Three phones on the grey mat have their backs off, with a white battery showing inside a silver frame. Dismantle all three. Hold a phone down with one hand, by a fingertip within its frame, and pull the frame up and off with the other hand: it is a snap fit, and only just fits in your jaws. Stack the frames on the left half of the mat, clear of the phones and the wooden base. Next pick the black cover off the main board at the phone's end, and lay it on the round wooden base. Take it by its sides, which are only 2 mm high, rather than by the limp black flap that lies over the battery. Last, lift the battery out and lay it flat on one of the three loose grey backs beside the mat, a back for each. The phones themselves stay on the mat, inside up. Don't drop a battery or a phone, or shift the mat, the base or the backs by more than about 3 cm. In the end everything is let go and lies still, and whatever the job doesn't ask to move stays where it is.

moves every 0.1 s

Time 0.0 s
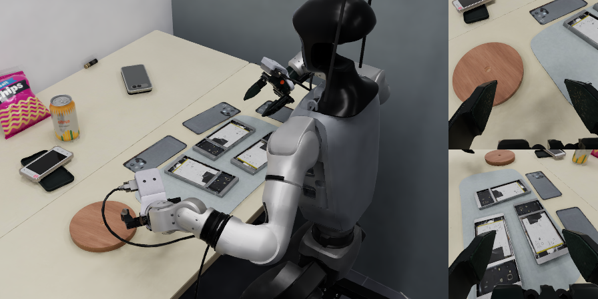C537 R515701559424547455450503587082e588682550 L456711474470556577594503534082e513685424

R496502500500500499460 L504501510499504500500
R492505499501499498460 L509501520498508500500
R487509499502499496460 L514502532496513500500
R485512498502499495460 L518503538494516500500
R480517498502498493471 L524506549492521499500
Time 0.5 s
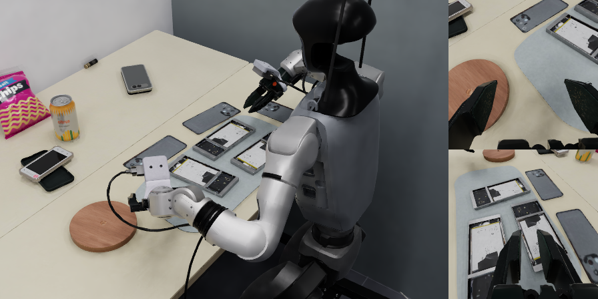C537 R510703559427551454448503586012e583682552 L461710486483558579598505518082e508684427

R475521497503497492488 L529508558491525499500
R475523498503497491500 L532510563490528498500
R477524498503498491500 L535513563489528498500
R482521498503499492500 L535515562487528498500
R485519499503499494500 L535517561487528498500
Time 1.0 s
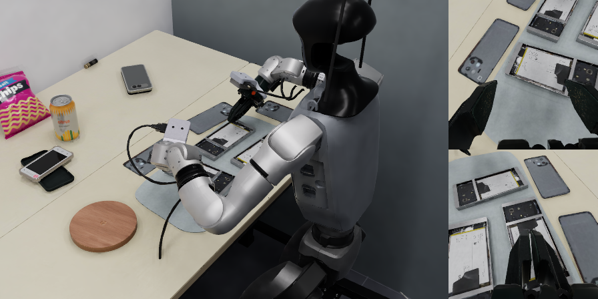C537 R499711557434559454445505584002e571683554 L475711516516567573596505474082e492683445

R490516500502499496500 L532516559487528498500
R493514500502499497500 L530516557487527499500
R496510500 L524514548489523500500
R497508500 L518513539490519501500
R497506500 L510511529493514501500
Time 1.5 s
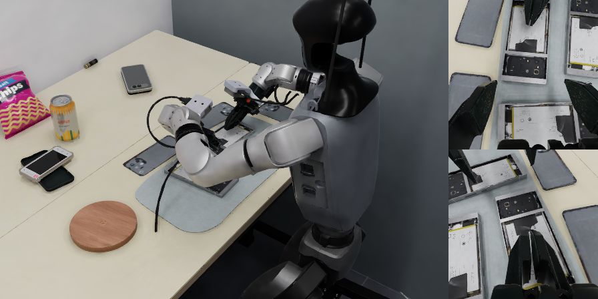C537 R497717557437563454445506584002e568684553 L488715540542574552580496440082e488678473

R497505500 L507508524495511502500
R498502499 L502509514497507502500
R498500499 L500509509498504502500
R498499499 L499508504499502502500
R498499499 L499505504500502503500
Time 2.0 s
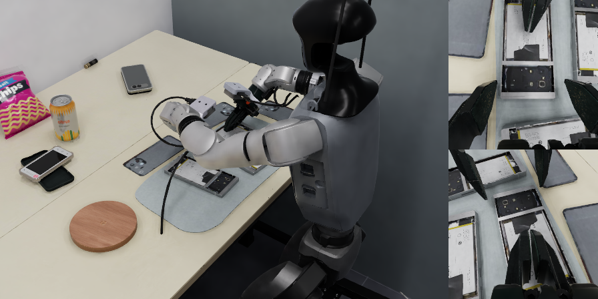C537 R497718557437563454445506584002e567684553 L490721544547576545575493434082e491676482

R498499499 L499500504501502503500
R498499499 L500499503
R498499499 L500497503
R499499500 L500497503
R499499500 L500496503
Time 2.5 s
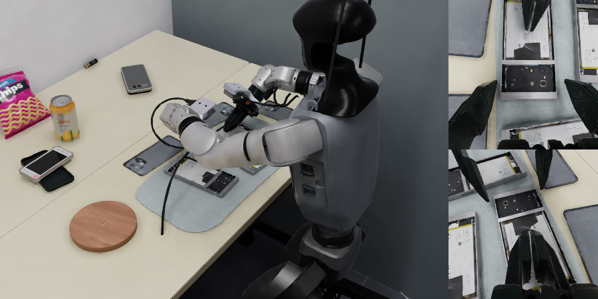C537 R497718557437563454445505583002e567684553 L490722544546577545575493434082e491676483

L500496503
L500496503
L500497503
L500498502
hold
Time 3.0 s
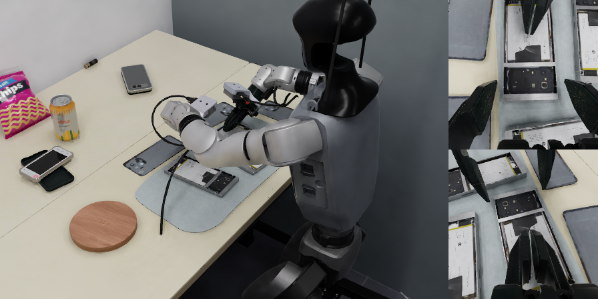C537 R497718557437563454445505583002e567684553 L490721545546577545574495433082e491676483

hold
hold
R500505500 L500500500
R501510500 L501501500
R501510500 L501508500
R501510501 L501516500
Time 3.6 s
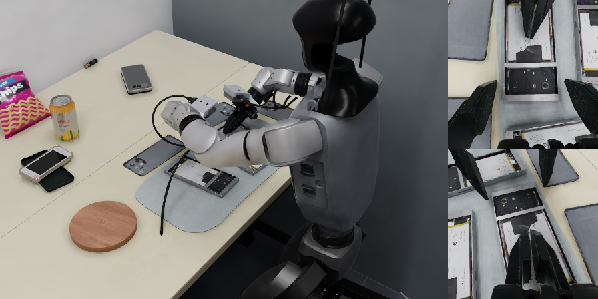C537 R497721557437563454445505583002e567685552 L490722545545577545574496433082e491676484

R501509500 L500517499
R501508500 L499513497
R501506500 L499509498
R502505500 L501509498
R501504500 L500507498
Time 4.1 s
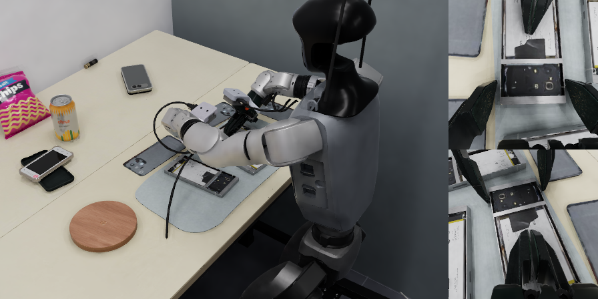C537 R497723557437563455445505583002e566686551 L490726545545577545574496433082e493677485

R501503499 L500504498
R501502499 L501503498
R502502499 L501502499
R502502499 L501502499
R502502500 L501502499
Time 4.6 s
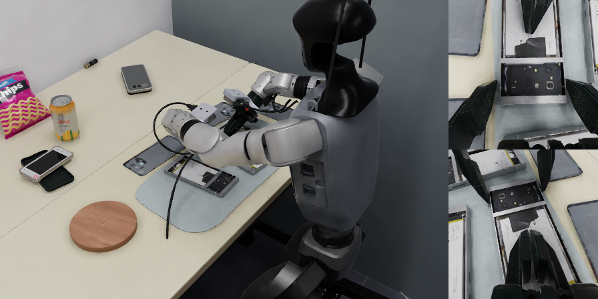C537 R496723557436563455445504583002e566686551 L490726545545577545574496433082e493677485

R502502500 L501502499
R501502500 L501502499
R501502500
hold
hold
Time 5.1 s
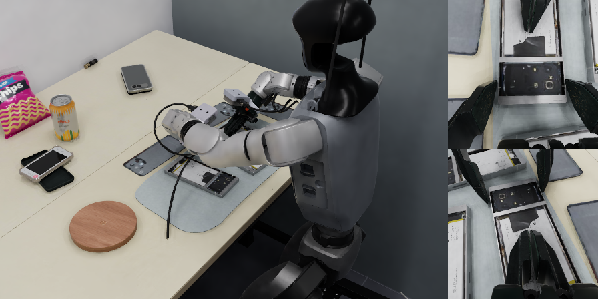C537 R496723557436562455445504583002e566686551 L490727545545577545574495433082e493677485

hold
R504505500499501498500 L500500500500500500460
R506509500499501496500 L500500500500500500460
R509513500498502494500 L500500500500500500460
R511516499498502492500 L500500500500500500460
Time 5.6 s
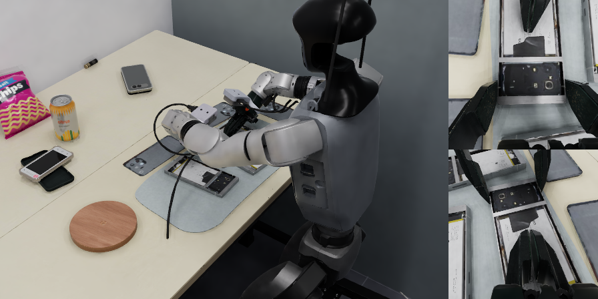C537 R496723557436562455445504583002e566686551 L490727544546577544574495433076e493677485

R511516499498502492500 L500500500500500500460
R512518499498502492500
R512517499498502492500 L500498500
R512517499498502492500 L500497500
R512517499498502492500 L500495500
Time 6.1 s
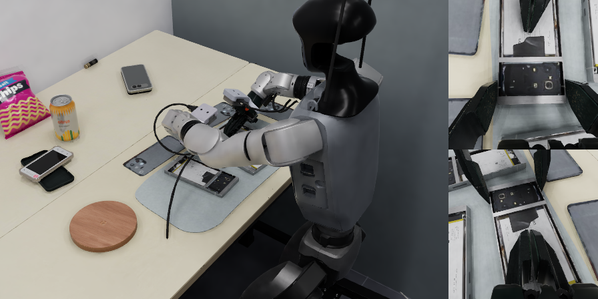C537 R496723557437562454445505583002e566686551 L490727544545577544574495433076e493677485

R512517499498502493500 L500494500
R512517499498502493500 L499492500
R512517499499502493500 L499490501
R512517499499502493500 L499492500
R511516499499502493500 L499493500
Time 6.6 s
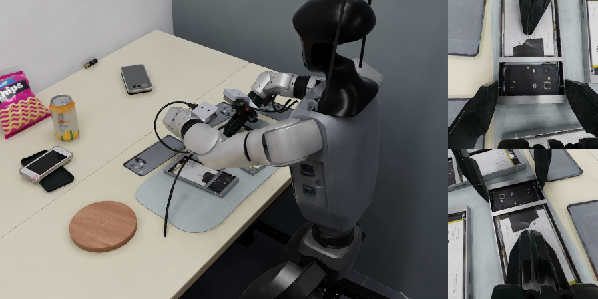C537 R496723557437562454445505583002e566686551 L490725544545578544574495433076e493677484

R511516499499502493500 L499494500
R512517499498502492500 L499496500
R512517499498502492500 L499496501
R512517499498502492500 L499496501
R512517499499502493500 L499497501
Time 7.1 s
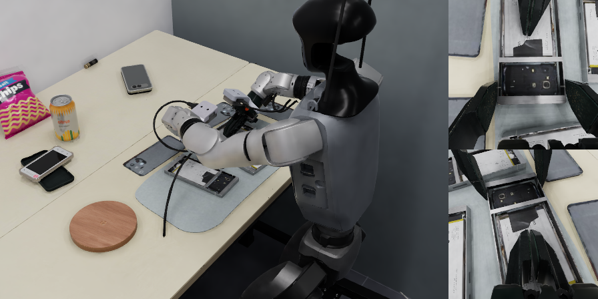C537 R496723557437562454445505583002e566686551 L490724544545578544574495433076e492677484

R512517499499502493500 L499498501
R511517499499502493500
R511516499499502493500
R512517499498502492500
R512517499498502492500
R512517499498502492500
R504505500500501498500
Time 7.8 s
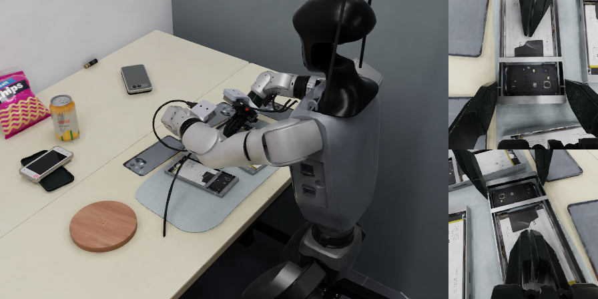C537 R496723557437562454445505583002e566686551 L490724544545577545574495433076e492677484

R495493500502499504500
R497488501502499503500
R500484501
R508476501501498501500
R514469500501497501500
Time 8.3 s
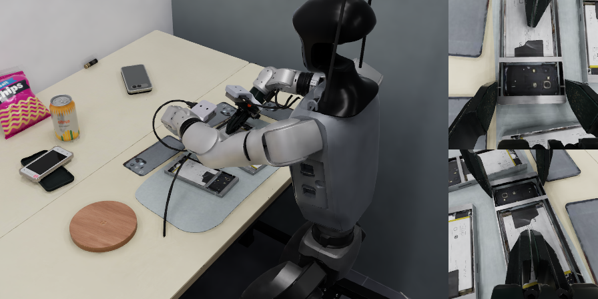C537 R499720558438564455444505583002e569684552 L490724544545577545574495433076e492677483

R528475483503492498500 L500493500502500498490
R538481466506487496500 L501486500504500497490
R537487460506486496500 L500479494507494495490
R530488464506487497500 L501478487509489493490
R522493473504490498500 L501483476510480494490
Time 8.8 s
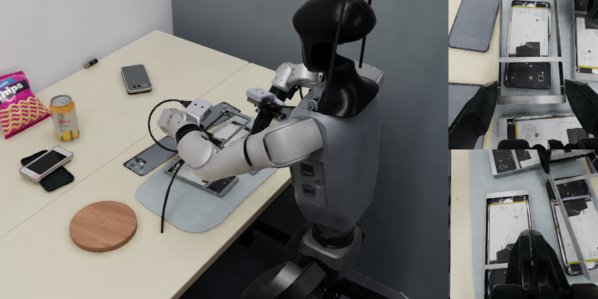C537 R516716545453573450432506573002e582681553 L488719541544571555581495441076e490680474

R517497480504493499500 L501486469511473496490
R509502488503496500500 L499489463510468498490
R503505494502497501500 L496488463510467499490
R500506499 L493489461508466500490
R499506500 L491491458507465501490
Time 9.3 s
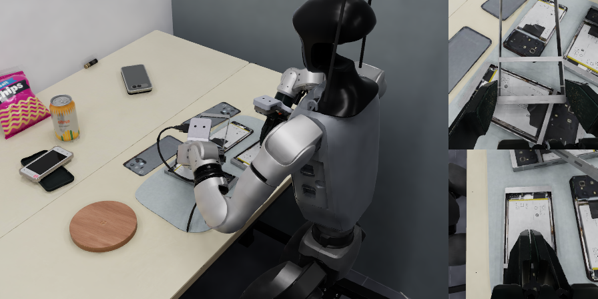C537 R520718540458575449428507569002e585681552 L487717524515562577599494486076e499693451

R498503501 L490493457505465502490
R497500501 L490494456503465502490
R498498501 L489496454500464501490
R498498501 L490498451498464500490
R497497501 L491501449495464500490
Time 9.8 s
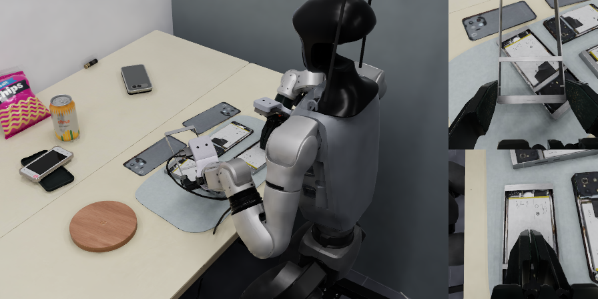C537 R520720540458575449428507569002e586681552 L483716505472559575592493540076e518700442

R497497501 L491503448494464500490
R498498501 L497507455493470497490
R498498501 L502507463494475495490
R499498501 L504511476493483493490
L505518483491491491490
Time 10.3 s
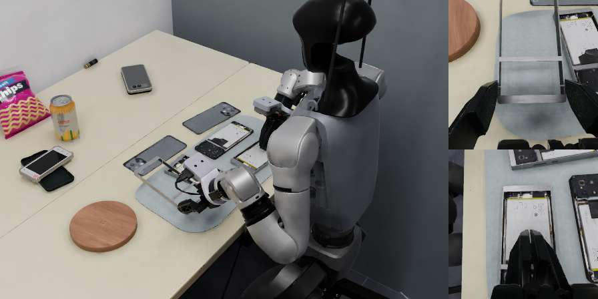C537 R520719541457575450428505569002e586681552 L479719489448567552567495574076e526701440

L505520490491497491490e496502505
L506522491491499491490e494499498
L508518495493501492490
L508514498495501493490
L507510498496501495490
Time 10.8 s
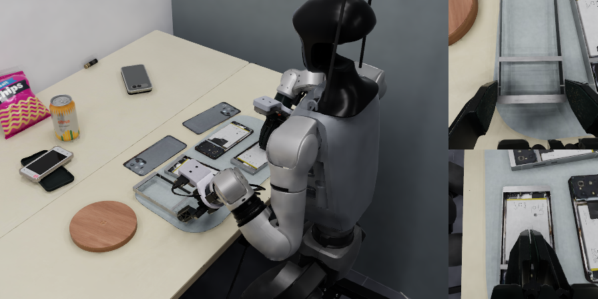C537 R520719541457575450428505569002e586681552 L478724487452575545565495576076e523701442

L508508498497501497490
L507506497498501498490
L506505497
L505505496
L505505496498501498490
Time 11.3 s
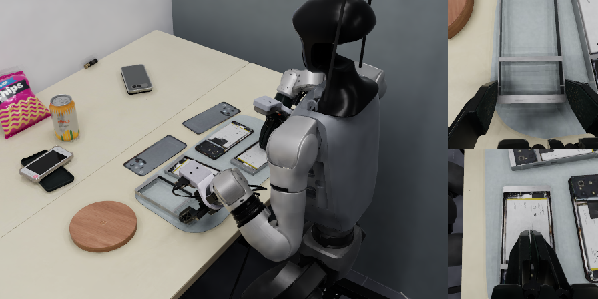C537 R520719541457575450428505569002e586681552 L480725487454577545565495576076e523701442

L504503497
L502502499
L502501499
hold
hold
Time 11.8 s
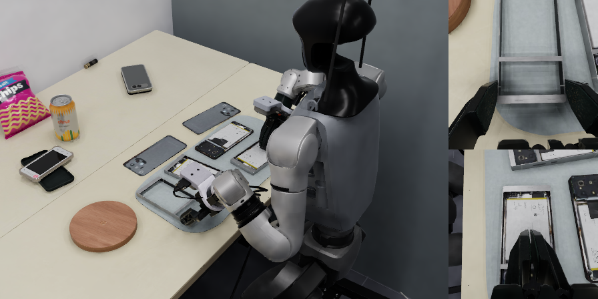C537 R520719541457575450428505569002e586681552 L480726486455578544565495576076e523701441

hold
hold
R500503500 L500500501500500500514
R501506500 L500500500500500500507
R501505500 L500500500500500500506
R501504500
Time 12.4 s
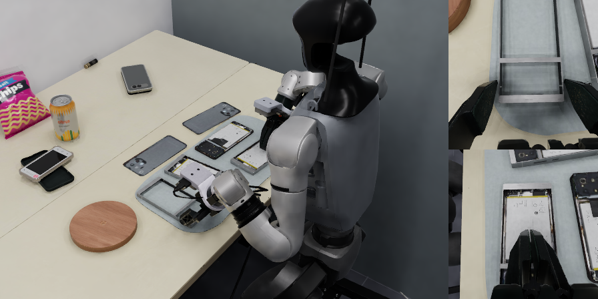C537 R520720541457575450428505569002e586681552 L480726487455578544565495576081e523701441

L500493500e493498498
L500487500e487496496
L505482508501506499500
L510480514502512498500
L520486526503524498500
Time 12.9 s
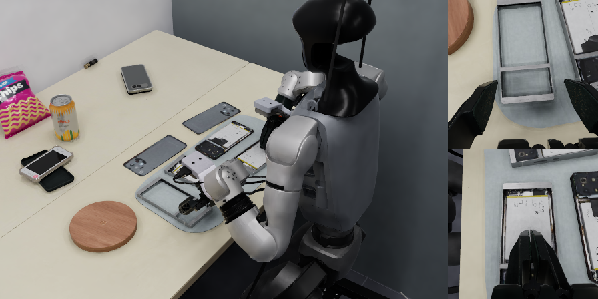C537 R520720541457575450428505569002e586681552 L481719489458576549573497569081e515698439

L527493535504532497500e477492502
L530499539503538498500e477493507
L528502537502539501500
L528503539503539501500
L525503537502538502500
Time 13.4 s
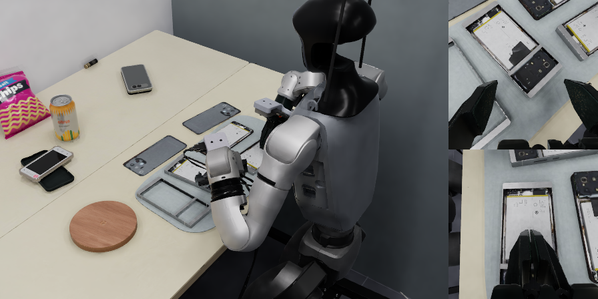C537 R520720541457575450428505569002e586682552 L496717507495573568599492515081e504693442

L525502538503539502500
L528504539504539499500e464473519
L528505538503538499500
L527505537503538500500
L522506531502533501500
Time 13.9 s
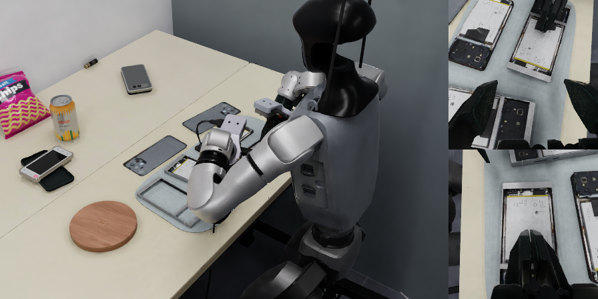C537 R520720541457575450428505569002e586682552 L510717524537569563589493455081e490683452

L516507526502527501500
L510506520502520501500
L505505518503516502500
L500506513503510503500
L497507511502506503500
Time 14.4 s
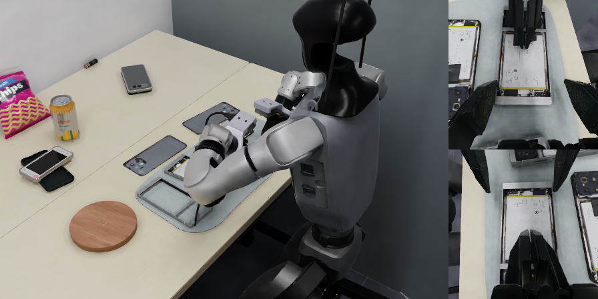C537 R520720541457575450428505569002e586682552 L516721530554567550572493431081e488682462

L495506507502502502500
L494504506502500502500
L493500505502499502500
L494499505502499502500
L495497505502499502500
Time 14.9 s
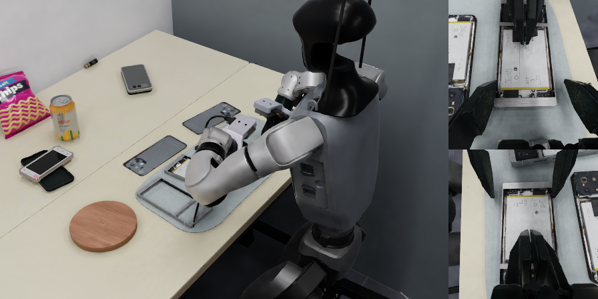C537 R520720541457575450428505569002e586682552 L516723530555568549571493430081e488683463

L495496505502499502500
L494496505
L495496505
L495496505
L496496504
L497498503
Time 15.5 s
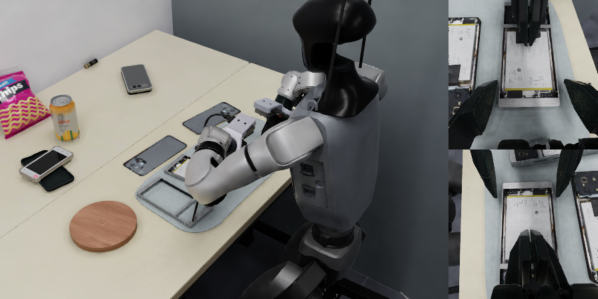C537 R520720541457575450428505569002e586682552 L515722531554568550572495430081e488682463

L498499501
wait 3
L501500500
R500502500 L501501501
R500504500 L501504501
R500506500 L501507501
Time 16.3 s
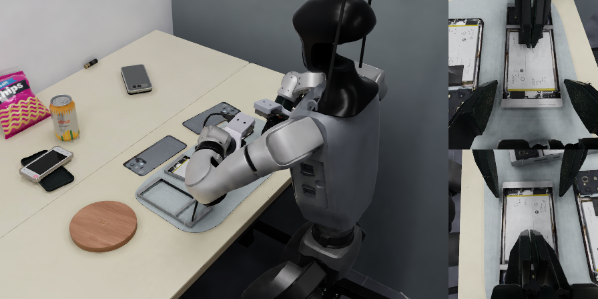C537 R520721541457575450428505569002e586682551 L515722532553567551572496431081e488683463

R500506500 L501509499
R500506500 L502510498
R500505501 L502509498
R500505501 L502509499
R500503500 L502507498
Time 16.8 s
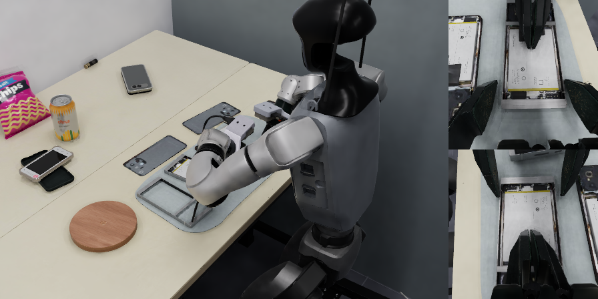C537 R520723541457575450428505569002e586683551 L515724532554567551572496430081e489683463

L502507498
L502507498
L502507498
L502507497
L501507497
L502507498
L502507498
L501503496
L501499495
L502497496
L502496496
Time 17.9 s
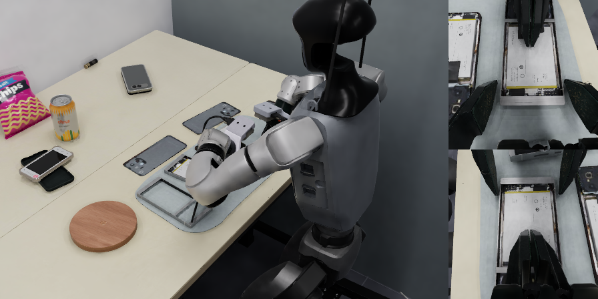C537 R520723541456575450428504569002e586683551 L515724531553568551572496431081e489683463

L502496499
L501499500
L502502500
L502503500
L502505499
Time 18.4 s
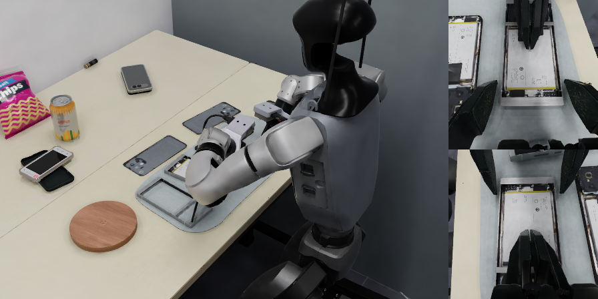C537 R520723541456575450428504569002e586683551 L515723532553568551572496431081e488683463

L501507499
L502509498
L502509498
L502507498
L502505499
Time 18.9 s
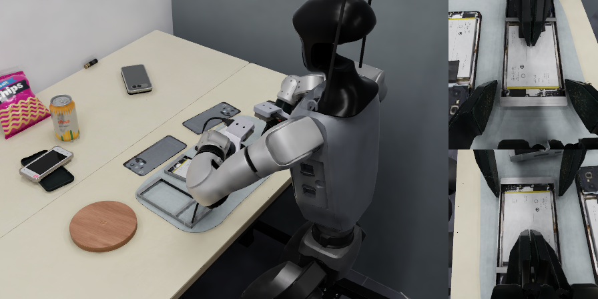C537 R520723541456575450428504569002e586683551 L515725532553567551572496431081e489684463

L503504498
L503504498
L502503498
L502503498
L502503498
L501502499
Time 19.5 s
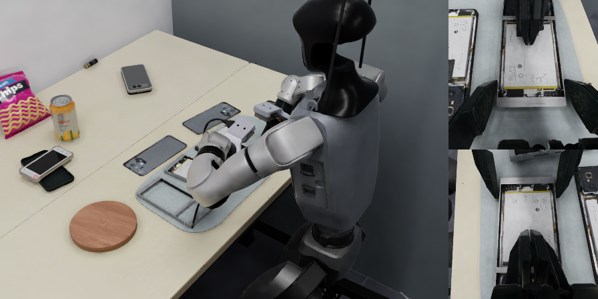C537 R520723541456575450428504569002e586683551 L515726531553568551572495431081e489684463

hold
hold
hold
hold
R503503500500501498500 L500500500500501500460
R505505500500502497500 L500500500500501500460
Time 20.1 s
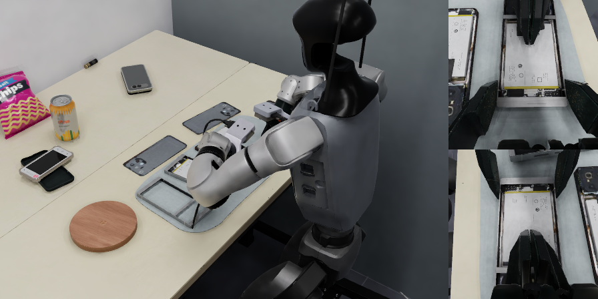C537 R520723541456575450428504569002e586683551 L515726531553568551572495431076e489684463

R507508501499502495500 L500500500500501500460
R509510501499502494500 L500500500500500500460
R509510502499503494500 L500500500500500500460
R509510502499503494500
R509510502499503494500 L500498500
R509510501499503494500 L501497500
R509510501499503494500 L501495500
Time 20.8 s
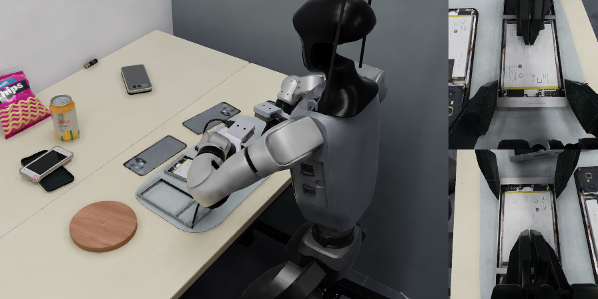C537 R520723541456575450428504569002e586683551 L515726531553568551572496431076e489684463

R509510502499503494500 L500493500
R509510502499502494500 L500492500
R509510501499502494500 L500490500
R509510501499503494500 L500492500
R509510501499503494500 L500493500
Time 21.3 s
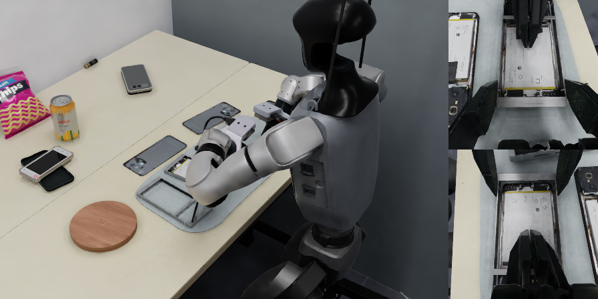C537 R520723541456575450428504569002e586683551 L515724531553568550572496430076e489683463

R509510501499503494500 L500496501
R509509502499503494500 L500496501
R509510502499503494500 L500496501
R509510501499503494500 L500496501
R509510501499503494500 L500497501
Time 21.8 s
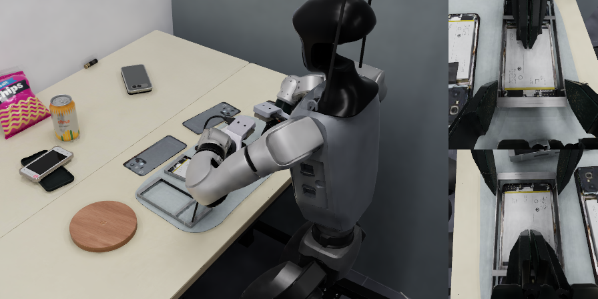C537 R520723541456575450428504569002e586683551 L515724531553568550572495430076e488683463

R509510501499503494500
R509510502499502494500
R509510501499502494500
R509510501499503494500
R509510502499503494500
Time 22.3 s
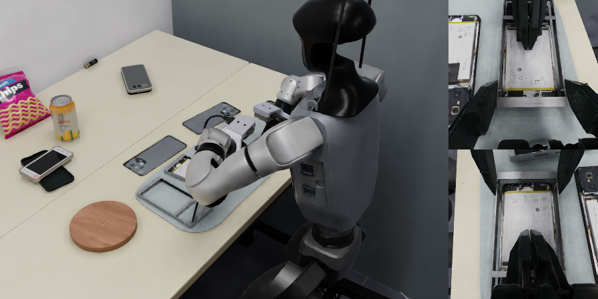C537 R520723541457575450428505569002e586683551 L515723531554568551572495430076e488683463

R509509502499503495500
R504496502500501499500
R498482503501499503500
R501476506
R500470508500498503500
R501474509 L499494500
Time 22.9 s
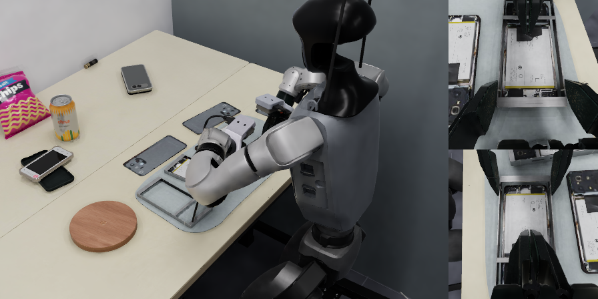C537 R521717543457576451428504569002e587680552 L515723531553568551572495431076e488683462

R501478508 L500487500
R500483505 L495486493500493500490
R500485504 L491488486500486500490
R499490503 L485492478500476500490
R499493502 L482493473500471499490
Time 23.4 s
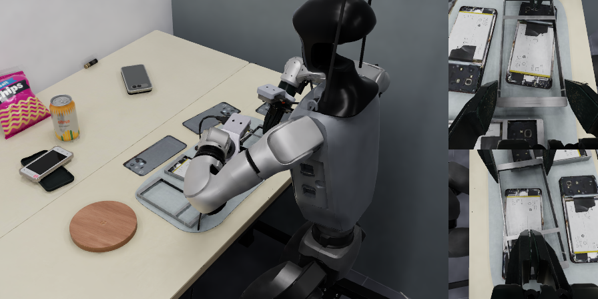C537 R522713545457575450428504569002e586677554 L510719526542568560585495447076e489682455

R492495498500501501500 L479495470501468500490
R486495494501501500500 L477495471501468501490
R475496487503502497500 L476495471501468501490
R469499482505504494500 L475496470501467501490
R459502476507506491500 L475496469501467501490
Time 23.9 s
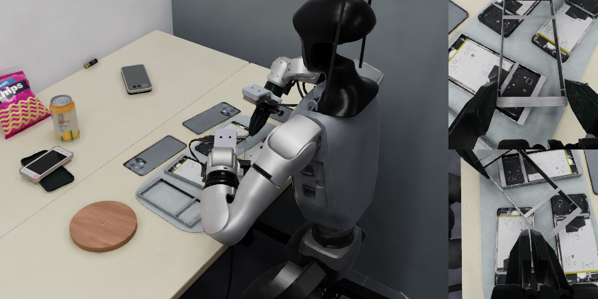C537 R511710540457578454429503571002e575679555 L500718512507568573600495496076e499687438

R455505473508508488500 L475496469501467501490
R451508472509509487500 L475497469500467501490
R452512475510510486500 L475498467500467501490
R456514480510510487500 L476499466500467501490
R459513484509510489500 L477500466500467500490
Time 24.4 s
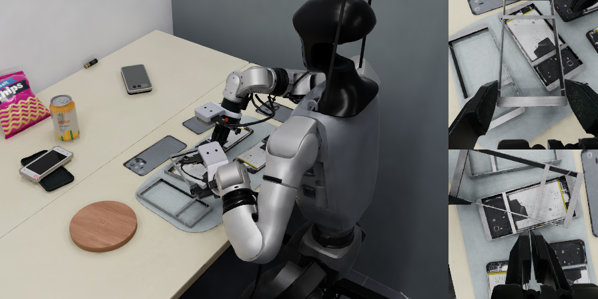C537 R488713525466588467437505577002e543677547 L487717498468568566589496546076e512690429

R466511490508509491500 L480500471500470500490
R470508493507507494500 L483503473499474499490
R477507497505505496500 L488506478499480499490
R480506496504503498500 L492509481499484499490
R487506499503502499500 L496513487499490499490
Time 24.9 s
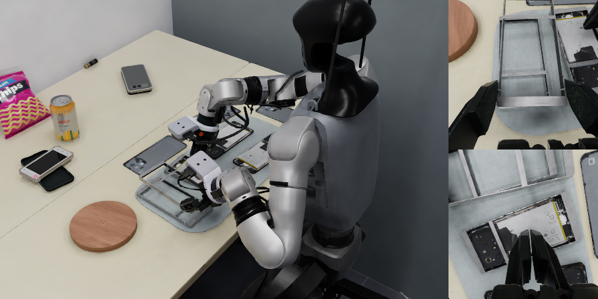C537 R478718520473593475444506582002e531673534 L480718489447567553568496573076e520692428

R491506501 L498516491498494499490
R494504502 L502516496498498498490
R495503500 L505516497
R496500499 L505512497e502495494
R496497499 L505509497e501495494
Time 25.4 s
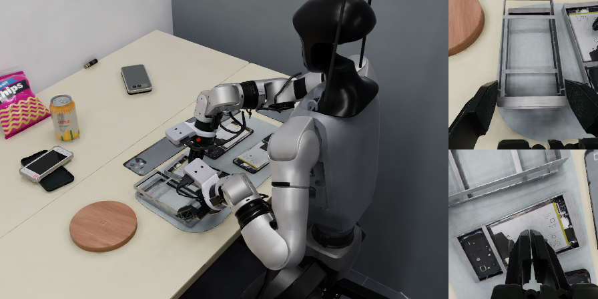C537 R477721520474594477445505583002e530674532 L478721487445566550565497576076e523692427

R496495499 L506507498
R496495499 L507507499
R496495499 L507507498498501497490
R497496499 L507507498498501498490
R498497499 L505505498
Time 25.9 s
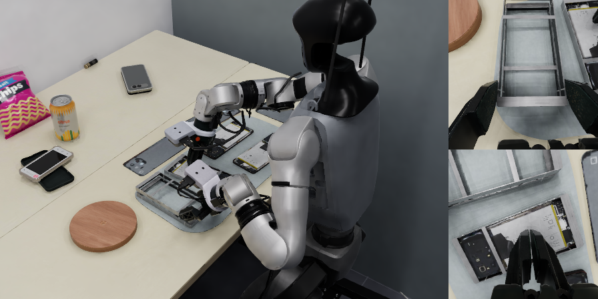C537 R476720520473593477444504583002e530673532 L479722487446568550566496575076e522692427

R499498499 L502503499
hold
hold
hold
hold
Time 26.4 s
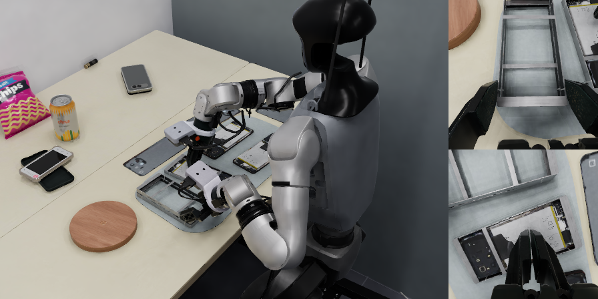C537 R476720520472593477444504583002e530673532 L479723487446568550566497575076e523692427

R501502500 L500500500500500500514
R502503500500499500500 L500500500500500500507
R502503501 L500500500500500500506
R502503501
R501503501 L500493500
